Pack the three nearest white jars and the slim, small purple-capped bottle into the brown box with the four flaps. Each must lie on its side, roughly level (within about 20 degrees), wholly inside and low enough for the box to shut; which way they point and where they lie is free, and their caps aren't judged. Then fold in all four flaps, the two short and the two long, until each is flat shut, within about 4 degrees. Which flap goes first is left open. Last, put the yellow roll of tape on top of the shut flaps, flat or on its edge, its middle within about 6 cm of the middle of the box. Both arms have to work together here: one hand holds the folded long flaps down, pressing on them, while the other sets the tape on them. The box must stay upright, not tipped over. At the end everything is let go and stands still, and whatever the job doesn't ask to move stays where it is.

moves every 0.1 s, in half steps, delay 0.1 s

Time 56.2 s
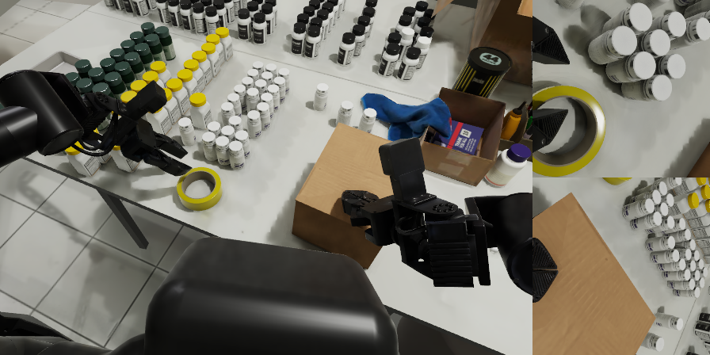C554 R539642341475568569594500535000e624598251 L452670381553583519533501405045e376593299

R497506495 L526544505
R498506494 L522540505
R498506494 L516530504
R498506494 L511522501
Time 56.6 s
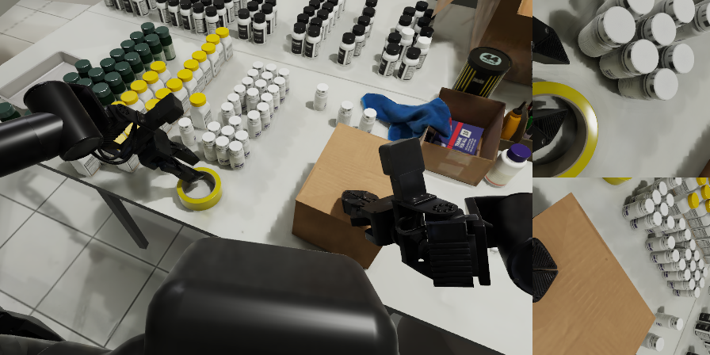C554 R539642341475568569594500535000e624598251 L457678382553583519532500405045e380594304

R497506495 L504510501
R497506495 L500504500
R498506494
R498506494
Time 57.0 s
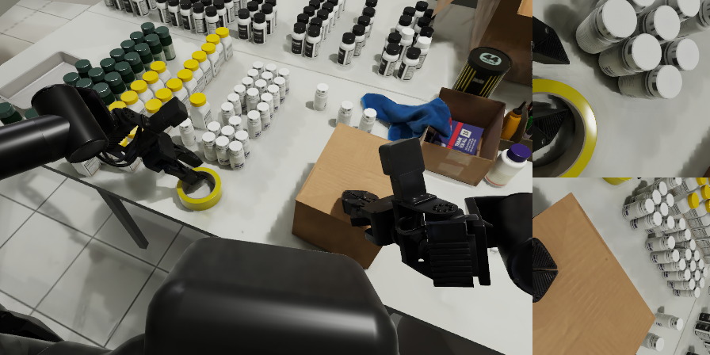C554 R539642341475568569594500535000e624598251 L458680382553583518532500405045e381595305

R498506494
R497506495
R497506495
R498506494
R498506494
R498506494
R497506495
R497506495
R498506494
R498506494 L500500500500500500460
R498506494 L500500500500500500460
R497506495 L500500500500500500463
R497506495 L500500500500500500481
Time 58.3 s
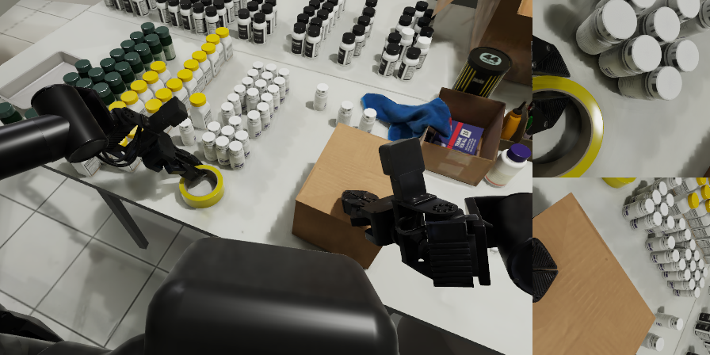C554 R539642341475568569594500535000e624598251 L458680383553583518532500405019e381595305

R498506494 L500500500500502500481
R498506494 L500500500500502500481
R498506494 L502478501
R498506494 L506454500
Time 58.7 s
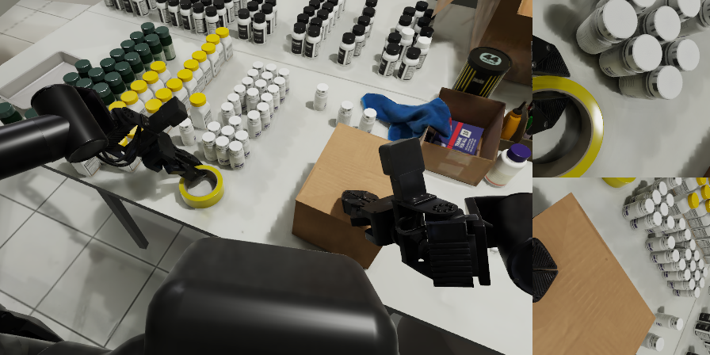C554 R539642341475568569594500535000e624598251 L458680382553583518532500405020e381595305

R497506495 L539416498
R497506495 L568392498
R498506494 L600386496
R498506494 L616392494
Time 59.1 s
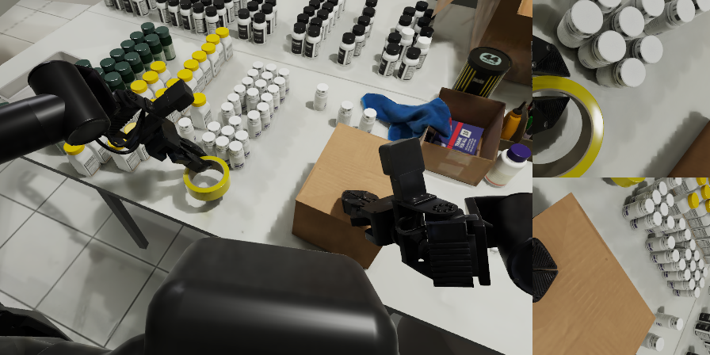C554 R539642341475568569594500535000e624598251 L466666381552584517533498406020e383590307

R498506494 L625398487
R497506495 L623402488
R497506495 L621402488
R498506494 L622400490
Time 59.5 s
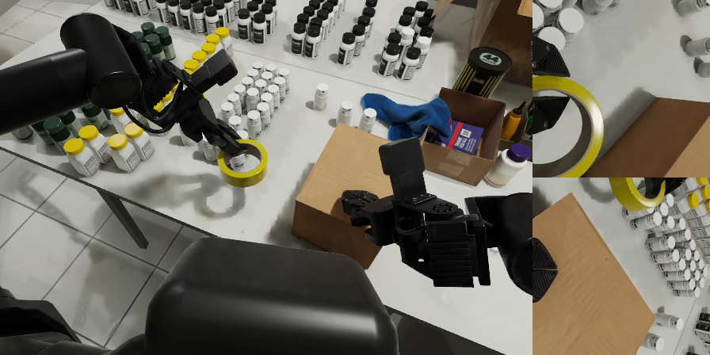C554 R539642341475568569594500535000e624598251 L488648378552583517533499406020e394582317

R498506494 L629416488
R498506494 L633432487
R497506495 L640464481
R497506495 L646484480e616472531
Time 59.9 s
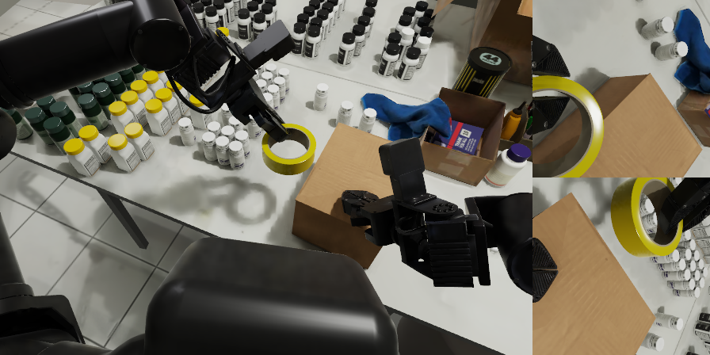C554 R539642341475568569594500535000e624598251 L513635375552583518533500406020e412574325

R498506494 L649496477e622478523
R498506494 L643500478
R498506494 L614498484
R497506495 L581502485
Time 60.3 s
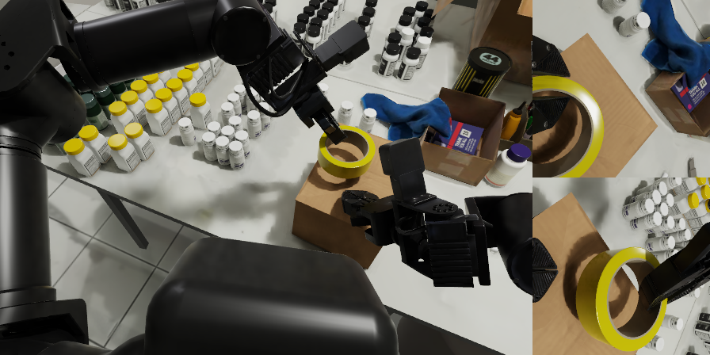C554 R539642341475568569594500535000e624598251 L541634372553583518532500405020e434570330

R497506495 L538500496
R498506494 L516498498
R498506494 L504496501
R498506494 L502496499
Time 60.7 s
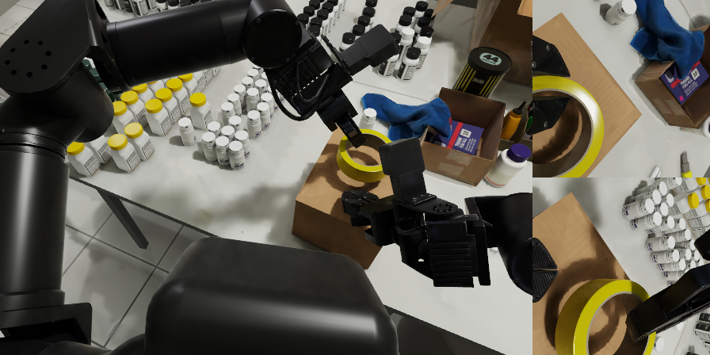C554 R539642341475568569594500535000e624598251 L548634370553583518532500405020e442570330

R497506495
R497506495
R498506494
R498506494
R498506494
R497506495
R497506495
R498506494
R498506494
R498506494 L502508499
R497506495 L502516499
R497506495 L498532501
R498506494 L496542501
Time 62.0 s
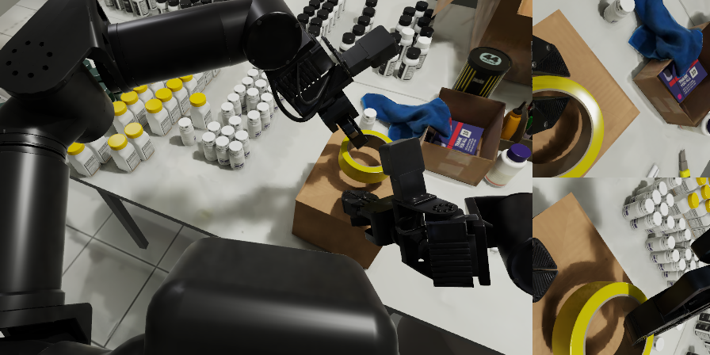C554 R539642341475568569594500535000e624598251 L549635370554582518531500405020e442571330

R498506494 L496540501
R498506494 L498532501
R498506494 L498520501
R497506495 L496516501
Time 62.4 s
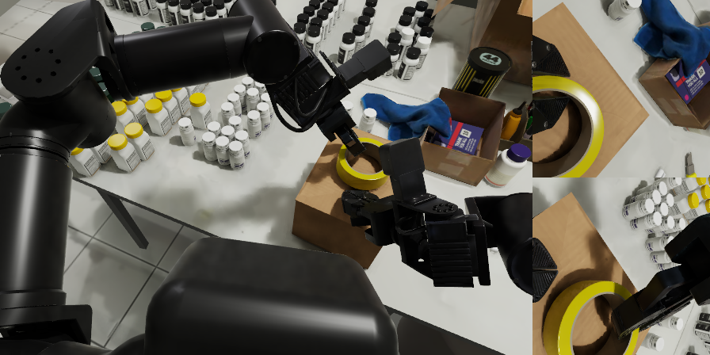C554 R539642341475568569594500535000e624598251 L548641370554583518531500405020e441574331

R497506495 L497510503
R498506494 L497508503
R498506494 L496508501
R498506494 L496508501
R497506495 L496508501
R497506495 L496506501
R498506494 L496506501
R498506494 L498506501
R498506494 L498506501
R498506494 L496506501
R497506495 L496506501
R497506495 L498506501
R498506494 L498506501
R498506494 L496506501501498502523
R498506494 L496506501501498502523
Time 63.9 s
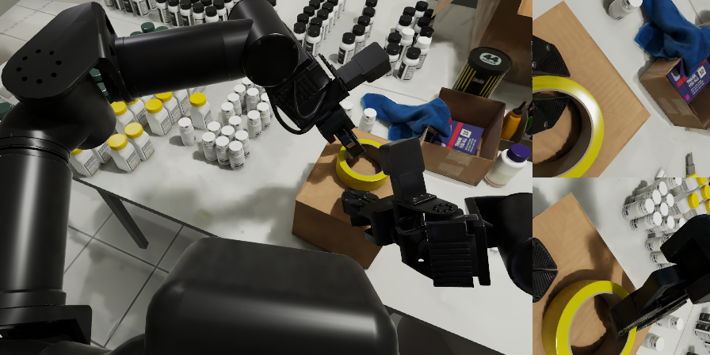C554 R539642341475568569594500535000e624598251 L548641370554582518532500405020e441575331

R498506494 L499504498498500501520
R497506495 L503496497498502499508
R497506495 L502496501
R498506494 L501496502
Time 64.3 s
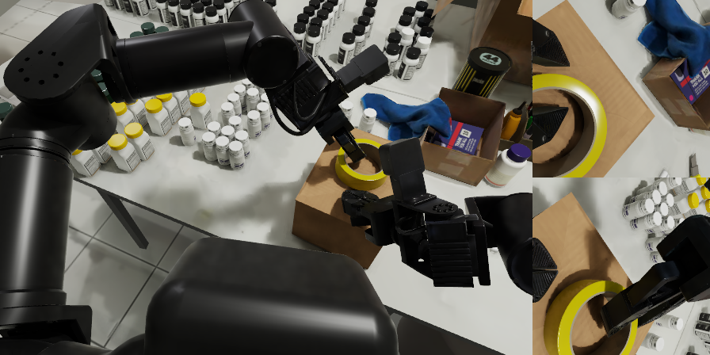C554 R539642341475568569594500535000e624598251 L548643370553583517532499405041e441575331

R498506494
R498506494
R497506495 L493484496
R497506495 L484472494
R498504494 L466442490
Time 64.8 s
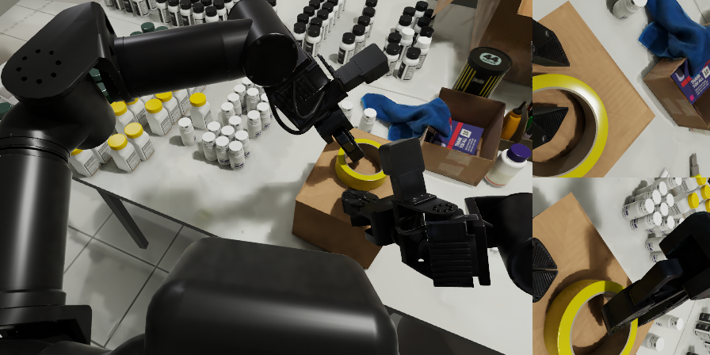C554 R539642341475568569594500535000e624598251 L547642370553583517532499405041e441575331

R498504494 L453422488
R504486493 L445398488
R508468490 L440388485
R537444482 L453408488
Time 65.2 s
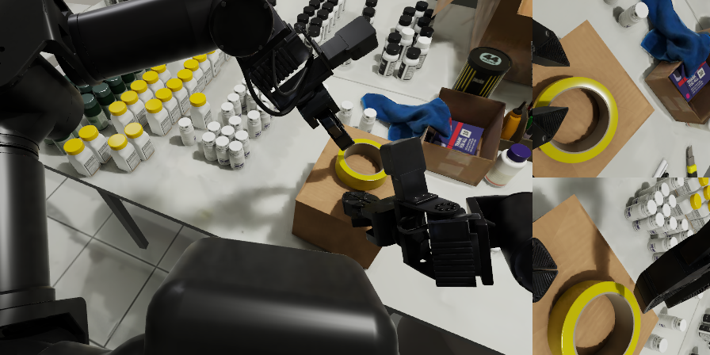C554 R539642339474570566594501535000e624597249 L537627366552584516532499405041e432567328

R561424480 L467430494
R562430483506502498500 L482468494
R546446488506502498500 L496486499
R524466498
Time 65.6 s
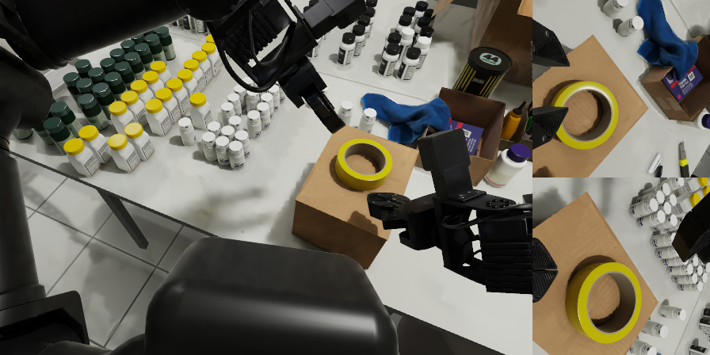C554 R548633334474571565593501536000e626591239 L531615365553583517532500405041e427561325

R509478504
R499486504
R499486504
R499486504
R499486504
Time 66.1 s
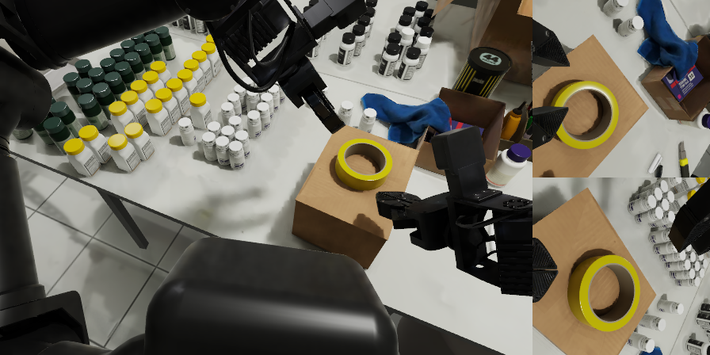C554 R551631333475571566594500535000e626590235 L531615365553583517532500405041e427561325

R499490502
R501494502
R501496502
hold
